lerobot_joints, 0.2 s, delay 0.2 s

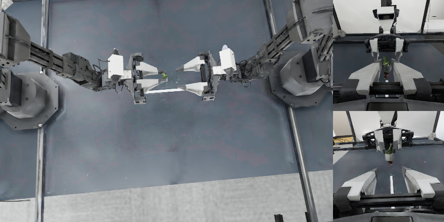R joints -2 20 61 0 -81 0, 4 -51 117, 0 100 -2, 100 -1 -1, 49. L joints 0 16 50 2 -63 0, 3 4 139, 0 -100 -4, -100 0 -1, 19. Camera -293 11 890, 24 -1 -97, -8 -100 -1
{"right_j1.pos": -2.0, "right_j2.pos": 20.2, "right_j3.pos": 60.9, "right_j4.pos": 0.2, "right_j5.pos": -81.0, "right_j6.pos": -0.4, "right_grip.pos": 79, "left_j1.pos": 0.4, "left_j2.pos": 16.2, "left_j3.pos": 49.6, "left_j4.pos": 2.4, "left_j5.pos": -63.5, "left_j6.pos": 0.0, "left_grip.pos": 31}

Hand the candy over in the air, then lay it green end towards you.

{"right_j1.pos": -1.9, "right_j2.pos": 19.2, "right_j3.pos": 60.8, "right_j4.pos": 0.2, "right_j5.pos": -80.9, "right_j6.pos": -0.6, "right_grip.pos": 77, "left_j1.pos": 0.1, "left_j2.pos": 16.0, "left_j3.pos": 49.2, "left_j4.pos": 2.7, "left_j5.pos": -64.4, "left_j6.pos": 0.1, "left_grip.pos": 0}
